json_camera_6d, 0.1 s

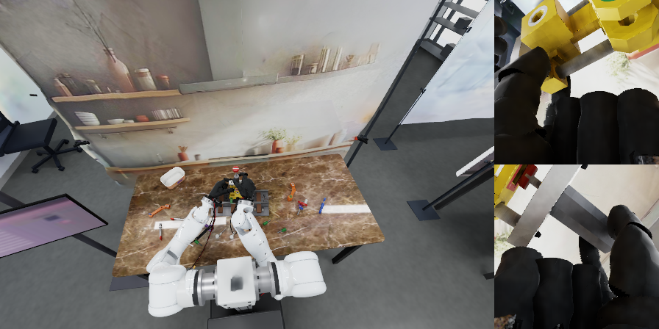R -56 69 1112, -71 -67 22, -68 57 -46, 23, tips 11 -124 207, 17 -159 189, -24 -127 100, -12 -128 91, 9 -120 81. L -83 124 1180, 97 -16 -21, 1 -78 62, 18, tips -18 131 201, -11 151 191, -28 125 101, -16 123 93, 2 118 87. Camera 1262, -2 -62 -79
{"right": {"position": [-0.056, 0.069, 1.112], "rotation": [-0.184, 0.476, 0.860, -0.684, 0.566, -0.460], "gripper": 0.023, "thumb": [0.011, -0.124, 0.207], "index": [0.017, -0.159, 0.189], "middle": [-0.024, -0.127, 0.100], "ring": [-0.012, -0.128, 0.091], "little": [0.009, -0.120, 0.081]}, "left": {"position": [-0.083, 0.124, 1.180], "rotation": [0.261, 0.604, 0.753, 0.008, -0.782, 0.624], "gripper": 0.018, "thumb": [-0.018, 0.131, 0.201], "index": [-0.011, 0.151, 0.191], "middle": [-0.028, 0.125, 0.101], "ring": [-0.016, 0.123, 0.093], "little": [0.002, 0.118, 0.087]}}

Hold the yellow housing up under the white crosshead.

{"right": {"position": [-0.056, 0.069, 1.112], "rotation": [-0.184, 0.476, 0.860, -0.684, 0.566, -0.460], "gripper": 0.000, "thumb": [0.011, -0.124, 0.207], "index": [0.017, -0.159, 0.189], "middle": [-0.024, -0.127, 0.100], "ring": [-0.012, -0.128, 0.091], "little": [0.009, -0.120, 0.081]}, "left": {"position": [-0.083, 0.118, 1.171], "rotation": [0.271, 0.596, 0.756, 0.011, -0.787, 0.617], "gripper": 0.000, "thumb": [-0.019, 0.131, 0.201], "index": [-0.011, 0.151, 0.191], "middle": [-0.028, 0.125, 0.101], "ring": [-0.016, 0.123, 0.093], "little": [0.002, 0.118, 0.087]}}
